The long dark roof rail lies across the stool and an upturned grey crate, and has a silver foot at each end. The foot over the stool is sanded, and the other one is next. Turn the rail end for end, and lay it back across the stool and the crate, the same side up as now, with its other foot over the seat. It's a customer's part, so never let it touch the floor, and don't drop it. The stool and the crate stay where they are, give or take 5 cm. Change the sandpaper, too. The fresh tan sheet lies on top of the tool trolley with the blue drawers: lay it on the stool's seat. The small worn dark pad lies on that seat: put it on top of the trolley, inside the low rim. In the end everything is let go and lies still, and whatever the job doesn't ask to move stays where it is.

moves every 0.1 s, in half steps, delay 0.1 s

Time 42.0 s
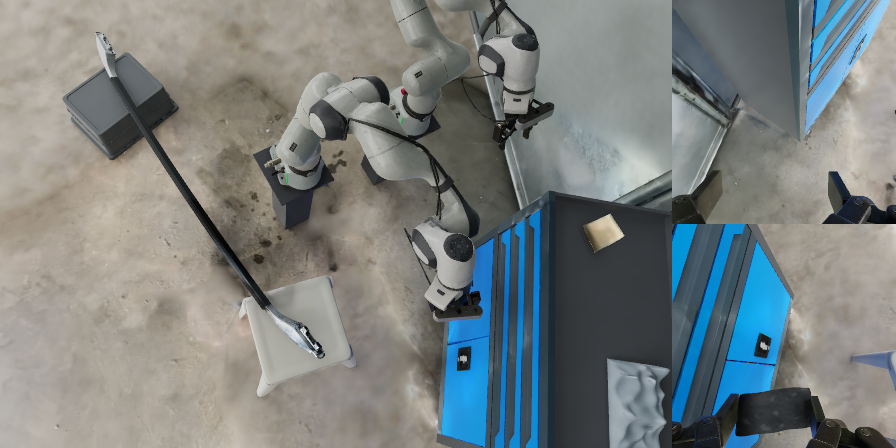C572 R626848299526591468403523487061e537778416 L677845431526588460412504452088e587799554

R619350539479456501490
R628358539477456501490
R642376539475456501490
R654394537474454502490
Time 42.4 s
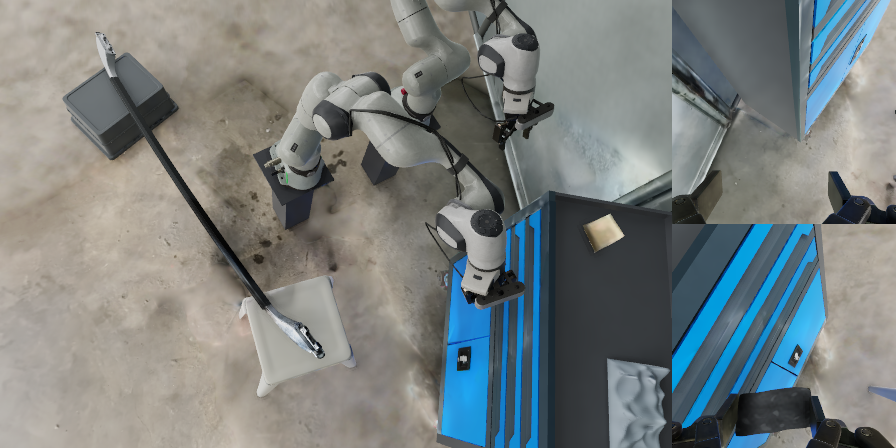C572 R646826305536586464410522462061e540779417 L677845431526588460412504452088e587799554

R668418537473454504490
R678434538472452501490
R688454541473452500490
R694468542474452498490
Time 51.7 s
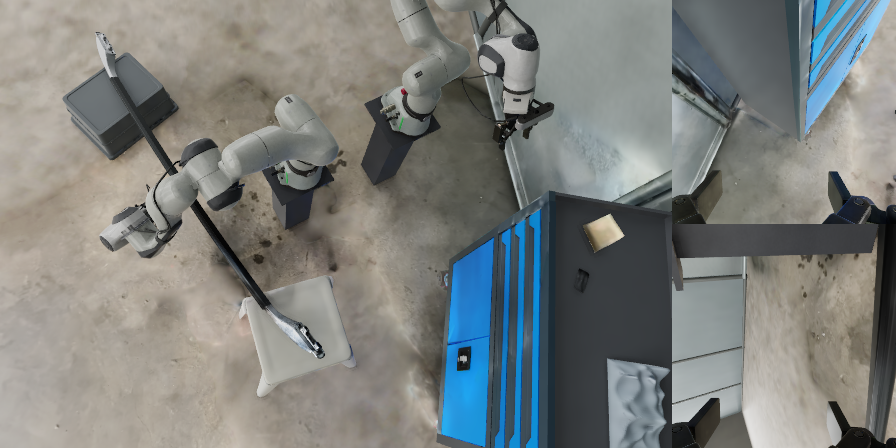C572 R399958424551544574461589474088e445845393 L677845431526588460412504452088e587799554

R495508502500492500500
R496508507500492500500
R498506508
R500504509
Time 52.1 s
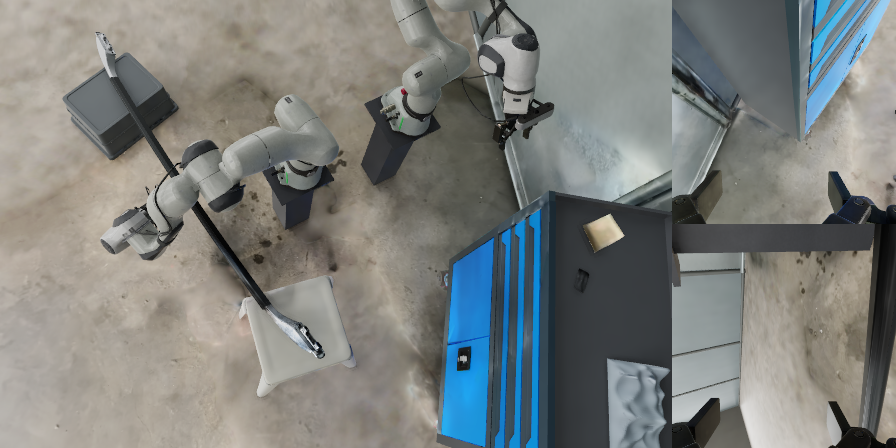C572 R398959424549544575462588473088e446845393 L677845431526588460412504452088e587799554

R503500506
R503498504
R502496501
R502496501
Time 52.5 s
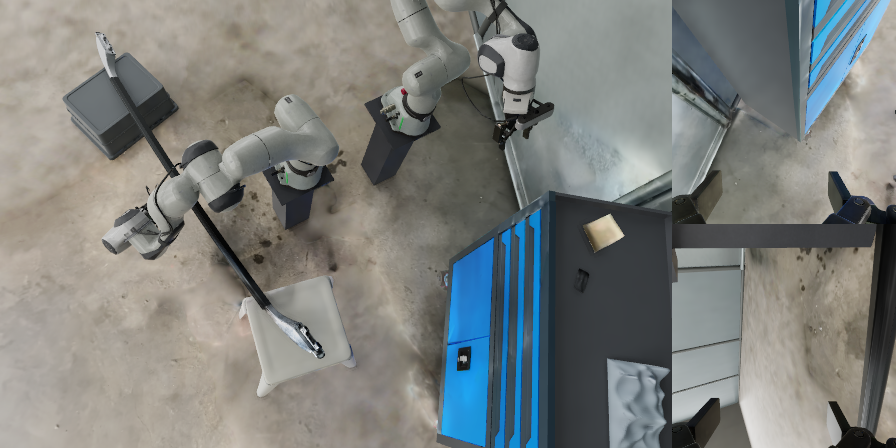C572 R399960425548544576463589473088e446845393 L677845431526588460412504452088e587799554

R501496498
R501496498
R501496498
R501496498
R501496498
R501496498
R494512511
R487528520
R476558537
R466586552497502501500
R456614563496502500500
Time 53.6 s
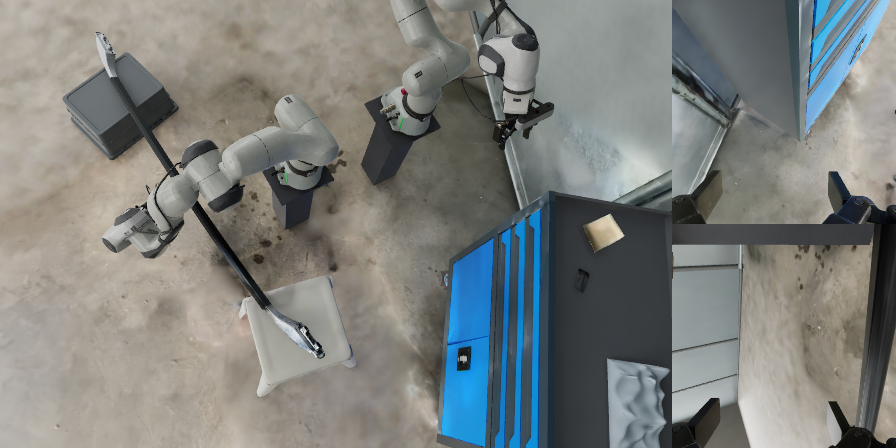C572 R397963428548545575462588472088e444849394 L677845431526588460412504452088e587799554

R449630568493502501500
R447640563487500503500
R450642557482500504500
R465634542474500507500
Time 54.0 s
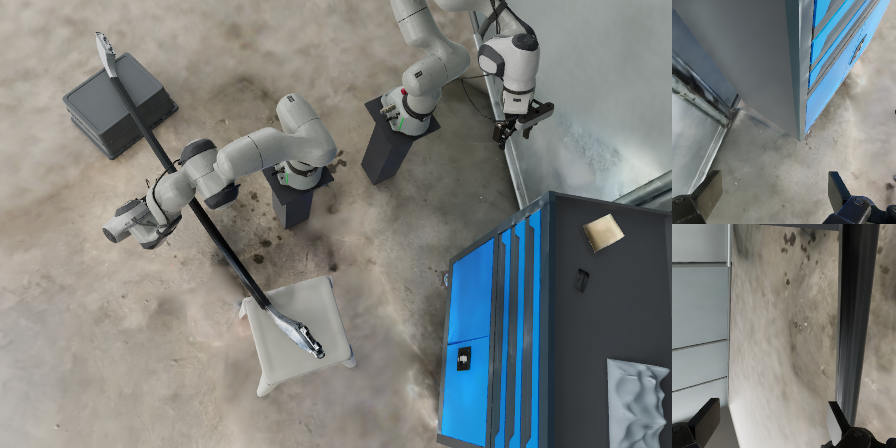C572 R391980438547550573461586467088e441859401 L677845431526588460412504452088e587799554

R478624529467502508500
R500606522472504506500
R518592518479508502500
R530574516485508499500e490524537
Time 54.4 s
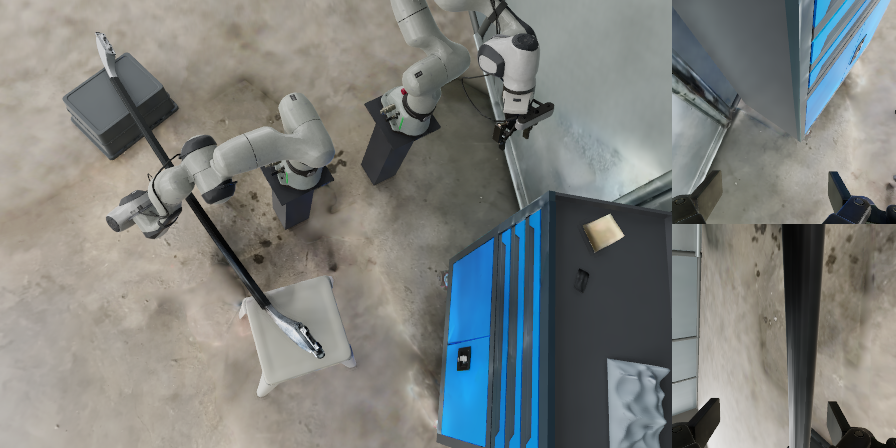C572 R387994446543560568458580456088e439866407 L677845431526588460412504452088e587799554

R535566516489508499500e492524532
R531554514492506498500
R526544516496504500500
R518532509
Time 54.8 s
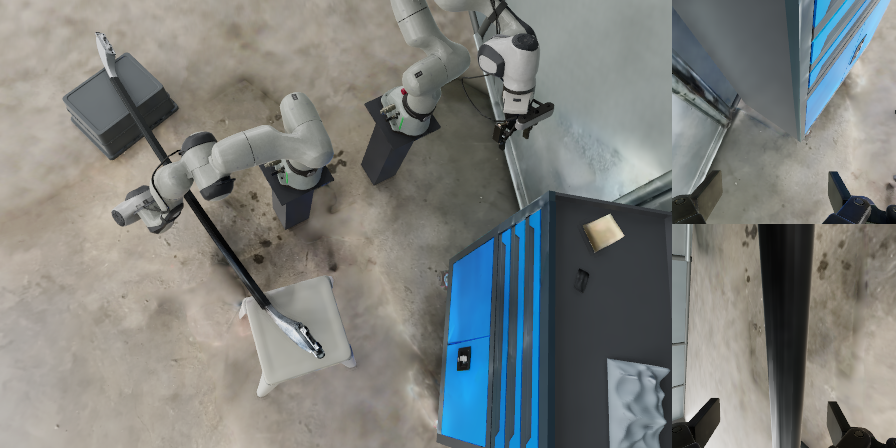C572 R391999448545562565458578454088e438868410 L677845431526588460412504452088e587799554

R514526503
R510520498
R508518497
R508518497500504500460
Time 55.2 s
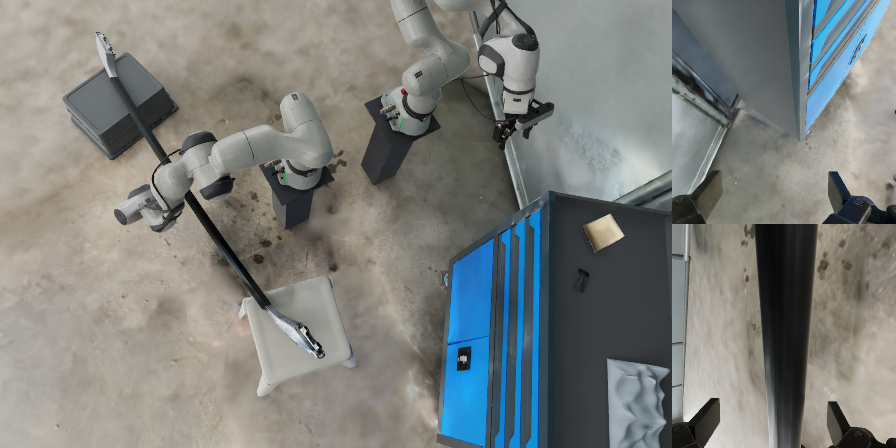C572 R392999449544562565458578454088e438868410 L677845431526588460412504452088e587799554

R508518497500504500460
R507516499500504500460
R504514502500504500460
R497510501501504503460
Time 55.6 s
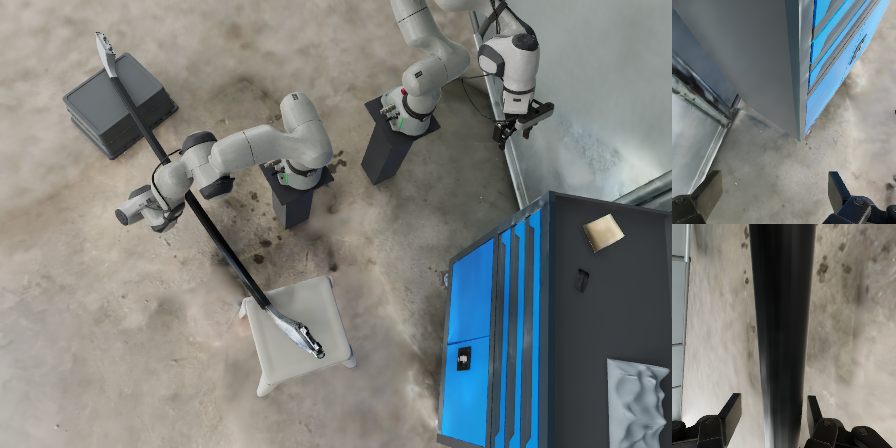C572 R393999449545562564459578453046e438868411 L677845431526588460412504452088e587799554

R496504500501504503460
R498496504503502499467
R502492505503502499472
R502492505503502499472
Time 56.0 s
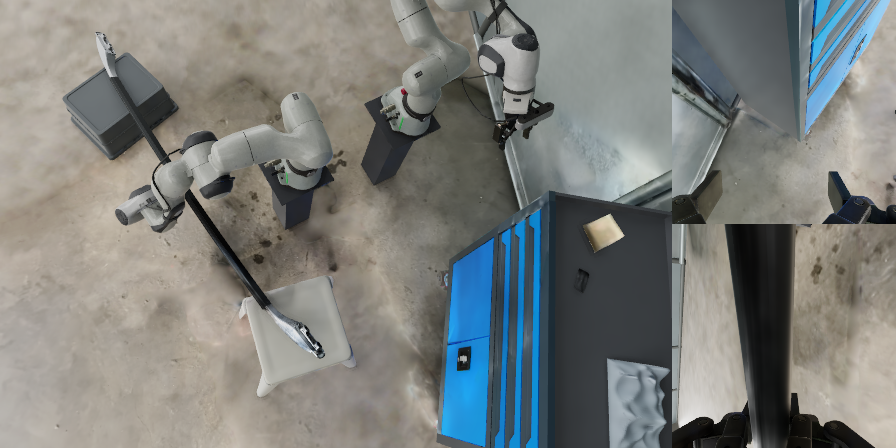C572 R393999448545563563457577453028e438870412 L677845431526588460412504452088e587799554

R502492505503502499472
R502492505
R502492505
R502492505
R502492505
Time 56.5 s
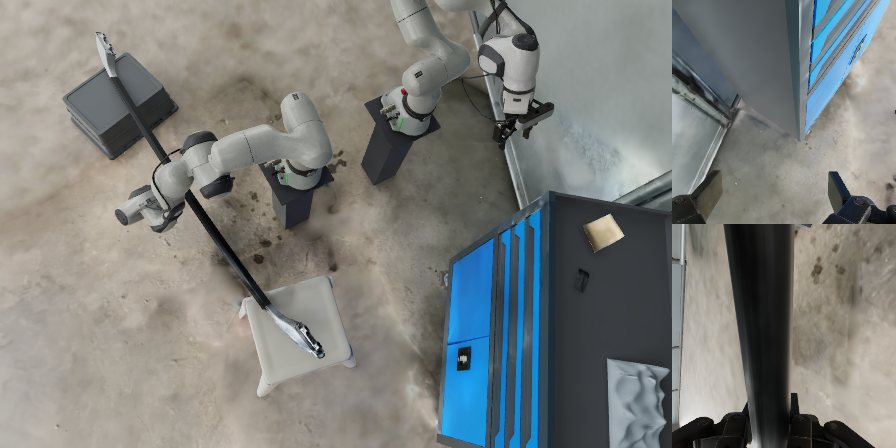C572 R393999448545563563457577453028e438870412 L677845431526588460412504452088e587799554

R502492505
R502492505
R501492503
R500492500
R500492500
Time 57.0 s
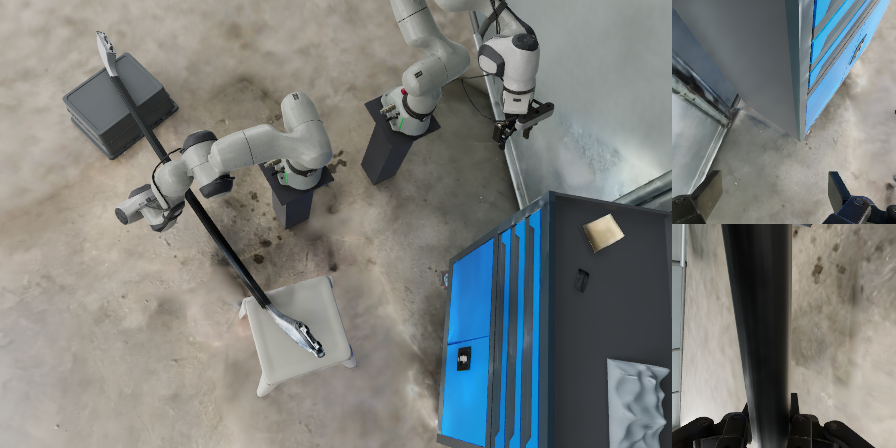C572 R393999449546563563457578454028e438870412 L677845431526588460412504452088e587799554

R498492499
R498492499
R499492497
R499492497
R499492497
R499492497
R496492498
R496492498
R496494498
R496494498
R496494498
R499496497
hold
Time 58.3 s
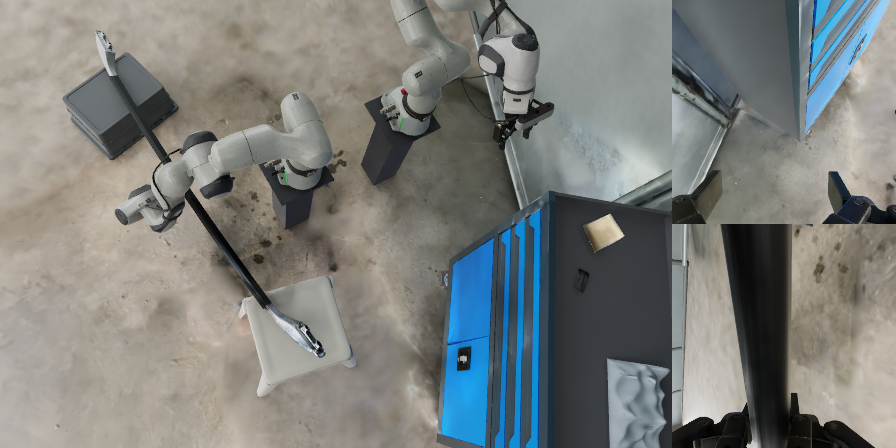C572 R393999449546562563457578454028e438870412 L677845431526588460412504452088e587799554

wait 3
R502496501
R502494501
R502488501
R503484499
R503474499
R504468497
R505460498
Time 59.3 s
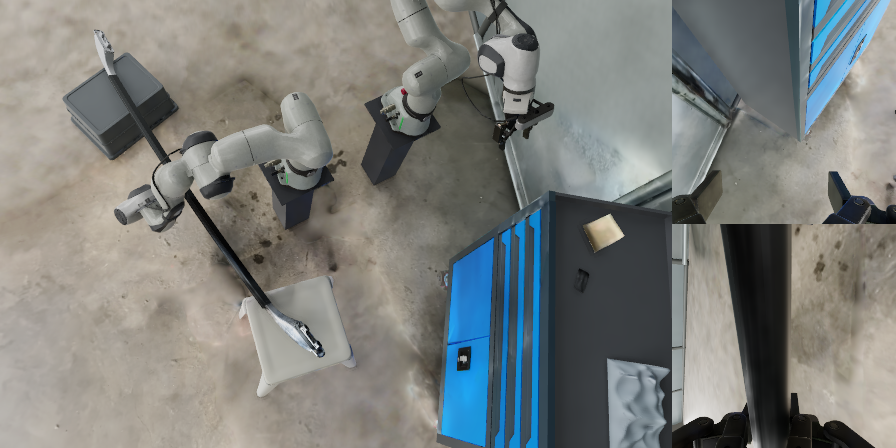C572 R392999449545562564457578454028e438869412 L677845431526588460412504452088e587799554

R508456497
R510454498
R510454498
R509456500
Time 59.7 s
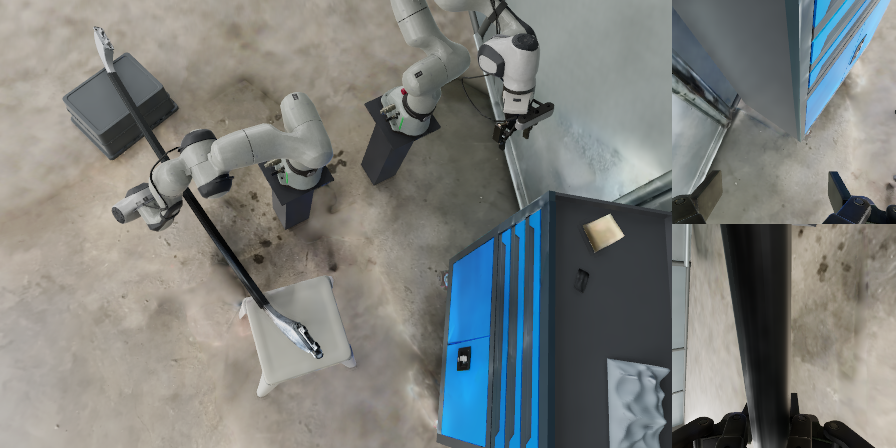C572 R392998449546562563456578455028e437864411 L677845431526588460412504452088e587799554

R509460500
R508466502
R508470502
R506478501
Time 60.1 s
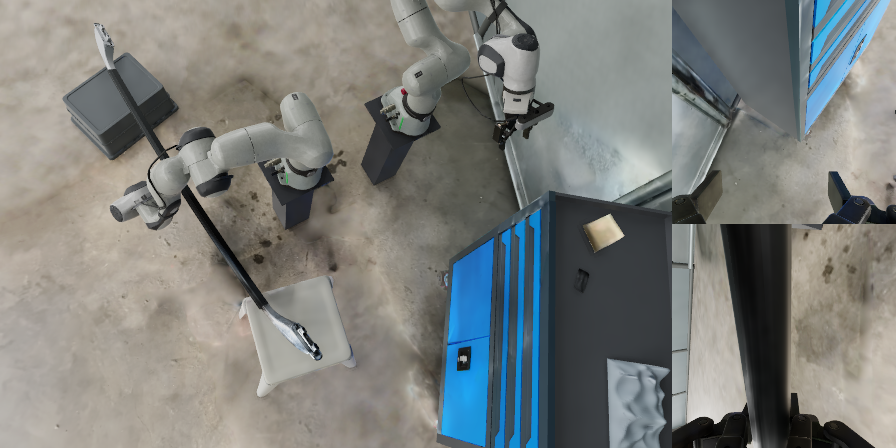C572 R392994449547562563456578456028e437860410 L677845431526588460412504452088e587799554

R504482500
R503488499e497474505
R502490501e497478505
R500492500
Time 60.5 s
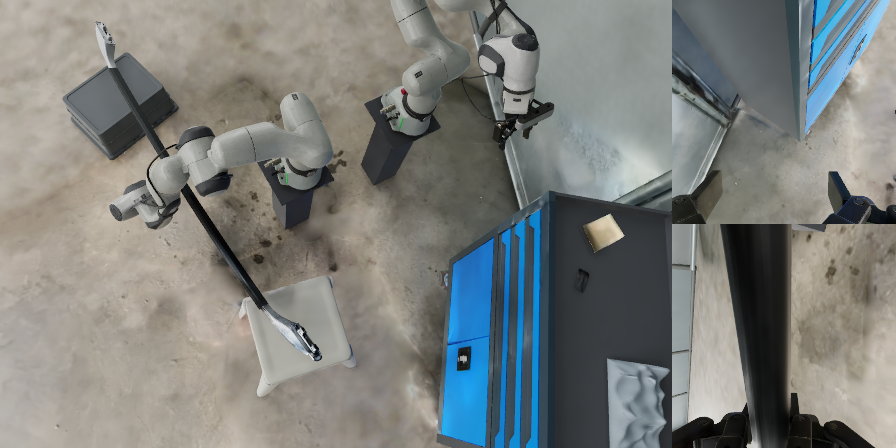C572 R393992449547562563457578456028e437858410 L677845431526588460412504452088e587799554

R500494500
R498496499
hold
hold
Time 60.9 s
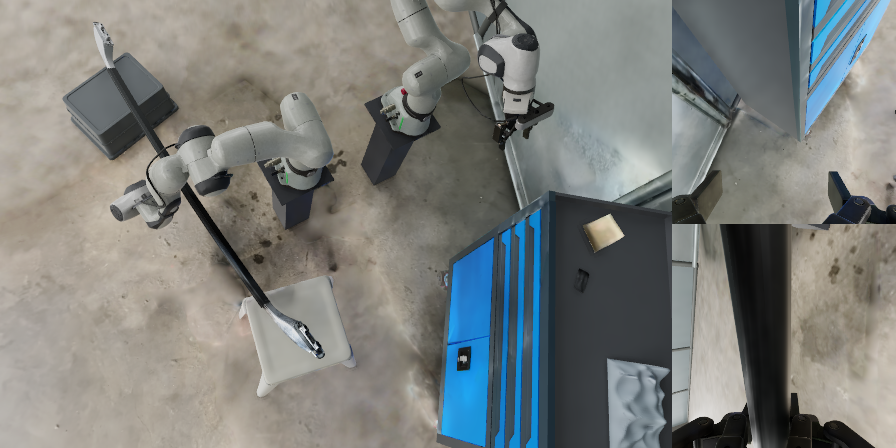C572 R393991449546561564458579455028e437857410 L677845431526588460412504452088e587799554

hold
hold
hold
hold
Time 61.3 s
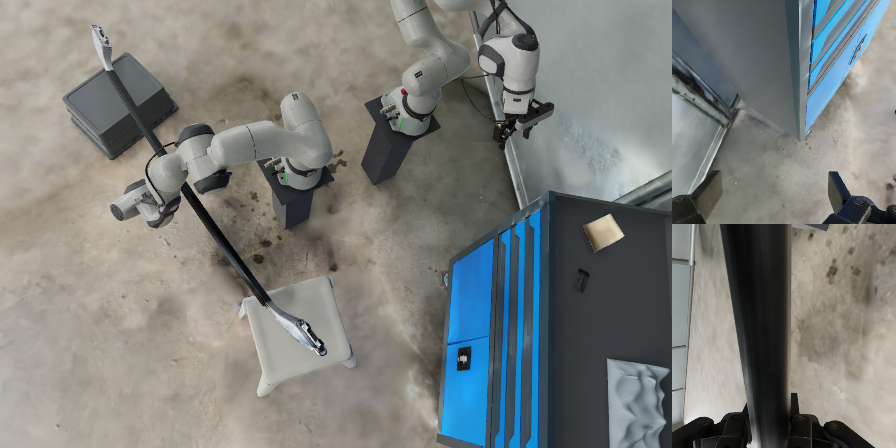C572 R393991449546562563458578454028e436856410 L677845431526588460412504452088e587799554

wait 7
R496498498
R495496497
R491488495499502502490
R488482494499504502490
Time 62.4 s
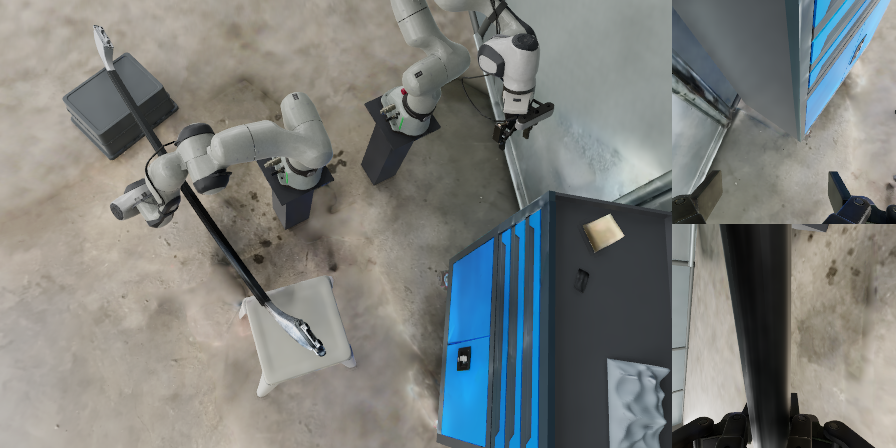C572 R393991449546563563457578454028e436855411 L677845431526588460412504452088e587799554

R484470492496508503490
R480458490494510503490
R475444487492516503490
R476434485487520503490
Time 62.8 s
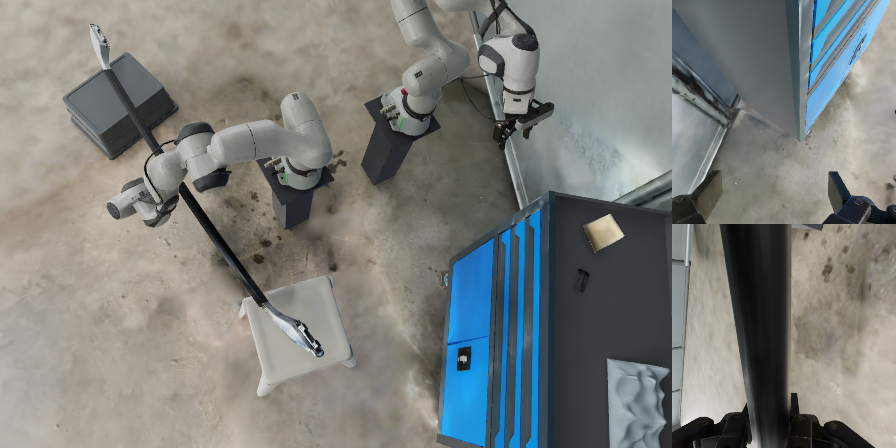C572 R389988448545565562455576453028e436852412 L677845431526588460412504452088e587799554

R474420480484526501490
R472410476481528502490
R467398472477530501490
R460390468473532504490
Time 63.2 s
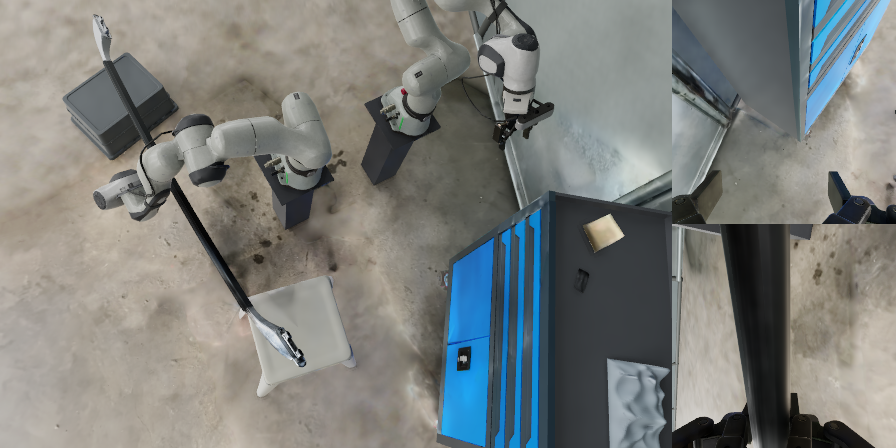C572 R383976446548570553446571455028e435845415 L677845431526588460412504452088e587799554

R452376466471534508490
R444368464469534511490
R438354463469538513490
R433346463467538517490
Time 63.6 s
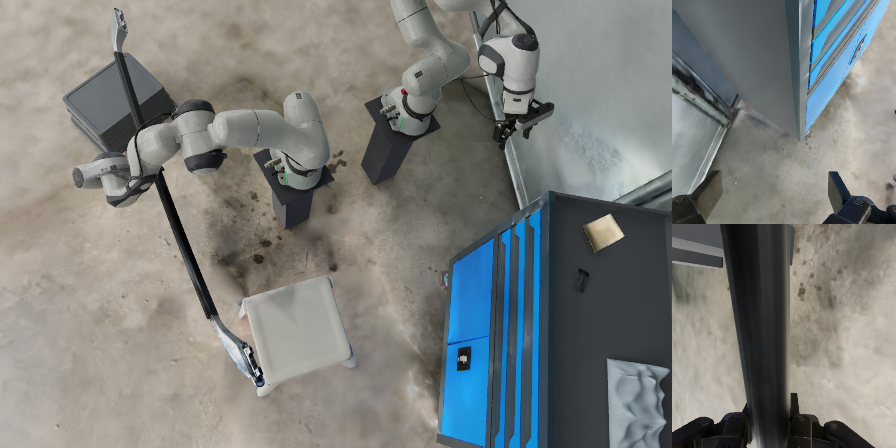C572 R375958443550578537434562457028e436833421 L677845431526588460412504452088e587799554

R429334463465542520490
R422328464464544522490
R419318465464548526490
R415312465465552529490
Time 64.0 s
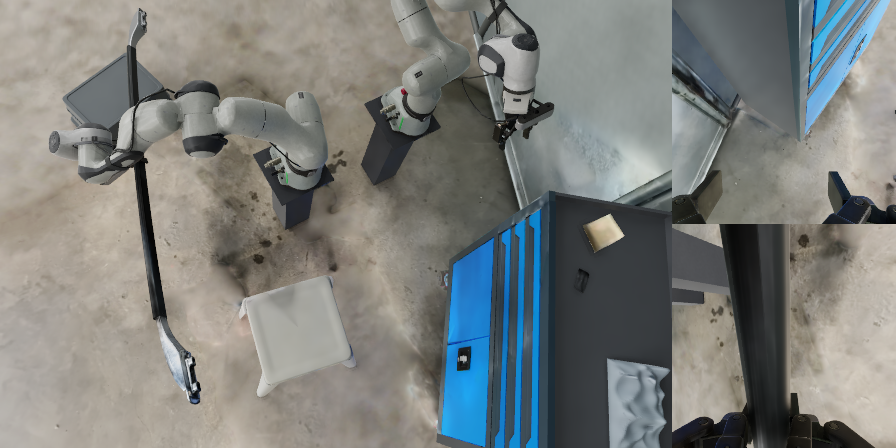C572 R365933440547587515421549464028e439820428 L677845431526588460412504452088e587799554

R413304464466556532490
R410300465467558533490
R409296467467560533490
R406294467467562533490
